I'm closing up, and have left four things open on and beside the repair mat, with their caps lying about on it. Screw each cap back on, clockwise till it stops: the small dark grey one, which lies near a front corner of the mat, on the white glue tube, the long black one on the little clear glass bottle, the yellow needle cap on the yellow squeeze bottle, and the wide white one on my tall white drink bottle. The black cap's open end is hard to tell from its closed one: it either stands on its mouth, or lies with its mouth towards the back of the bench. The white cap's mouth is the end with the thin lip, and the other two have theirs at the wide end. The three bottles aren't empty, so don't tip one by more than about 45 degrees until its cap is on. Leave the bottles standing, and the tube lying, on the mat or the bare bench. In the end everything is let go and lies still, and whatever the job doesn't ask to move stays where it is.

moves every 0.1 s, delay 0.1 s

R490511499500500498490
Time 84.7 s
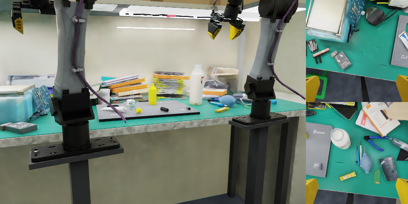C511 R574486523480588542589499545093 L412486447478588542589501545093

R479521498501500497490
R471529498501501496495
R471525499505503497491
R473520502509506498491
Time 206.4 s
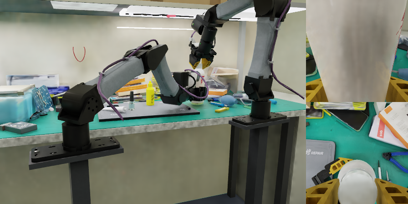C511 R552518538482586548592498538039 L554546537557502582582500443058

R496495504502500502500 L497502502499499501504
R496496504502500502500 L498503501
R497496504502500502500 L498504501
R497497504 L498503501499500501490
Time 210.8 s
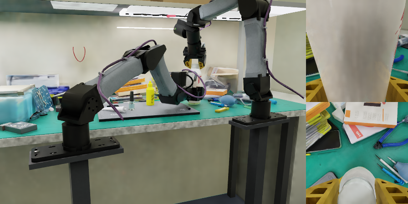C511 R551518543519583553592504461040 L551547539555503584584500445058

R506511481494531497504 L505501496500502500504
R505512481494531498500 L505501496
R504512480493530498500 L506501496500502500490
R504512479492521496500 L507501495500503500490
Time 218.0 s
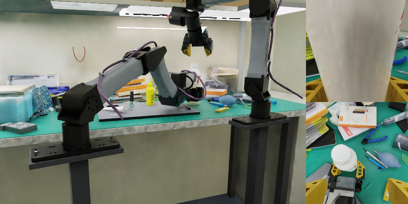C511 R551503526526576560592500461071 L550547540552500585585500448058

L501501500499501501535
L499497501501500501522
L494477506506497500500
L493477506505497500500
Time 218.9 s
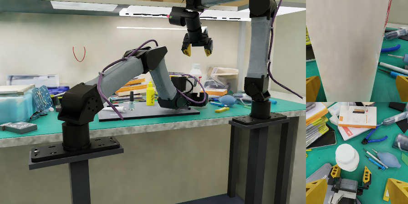C511 R551503526526576560592500461071 L550553534556508582583498444091

R497503498496497500493 L472439477508496497500
R495507496491495499493 L473427479511495496500
R495507496492495499500 L480425490514495495500
R495505496493496500500 L487424501516495493500
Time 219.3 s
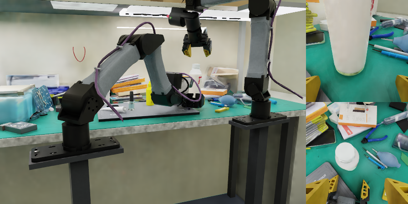C511 R550504525526577558593497462064 L543554523556518581583497444091

R497499497496497502500 L492428508517496492500
R496501496493495501500 L486426499516496493500
R496501496493496501500 L486428498515495494500
R496500497494497501500 L487428500516495494500
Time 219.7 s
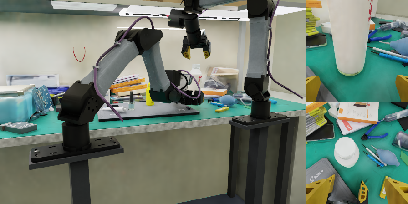C511 R550506525526579555594494465064 L542551521556518581583497444091

R497498498496498502500 L492428507517495493500
R497497498497498502500 L492435507516496493500
R495500496494496502494 L484431497514495494493
R493504494489493501494 L475423487513495494493
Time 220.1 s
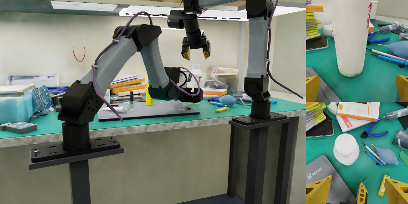C511 R549507524525581553594492467063 L541548520556517581583497444090

R494504495491494501500 L478425490513495494500
R494507494489493500500 L476424490513495493500
R495505494491495500500 L481440497512495494500
R494507493488493500494 L469453492504493496500
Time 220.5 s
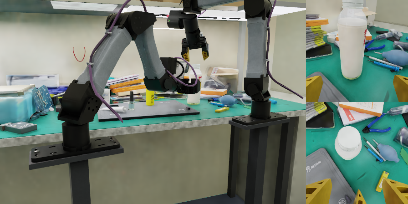C511 R548508523523585548596489473059 L537537514556514582583496444085

R492510491486492501494 L462454491500492496500
R492510490485491501500 L458454490497492497500
R490513487482489501494 L453458498493489497492
R488516485480487501494 L450469503488488497492
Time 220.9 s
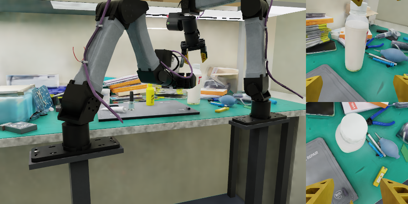C511 R546512521521590539597485481052 L531530509554518582584492446084

R487518483477486502492 L449486504483487498492
R487520482476486503494 L450496504479487499500
R486519481475486504491 L452500503478487499494
R486519479474485505494 L454497503479486498495
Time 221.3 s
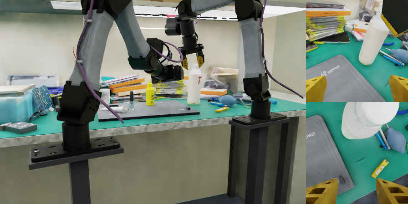C511 R543518518518596523598482496041 L518529510545534583589481459074

R485520478474485506491 L457487504481486497493
R485520477474486507494 L459477505483486496495
R485521477473487507493 L459473503484486495494
R485522476473487508500 L459474501484485495500
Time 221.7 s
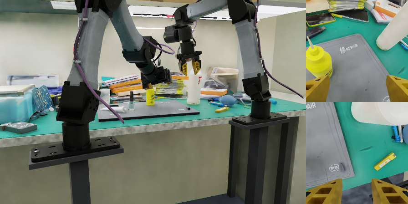C511 R540525514514599502598486513031 L507535509535555576593472478066

R486524475472489508500 L459477497484485496494
R486525474472489508500 L459478494484485496495
R489528472471491507500 L460477491484484496493
R491532471470492506500 L459474489484484496495
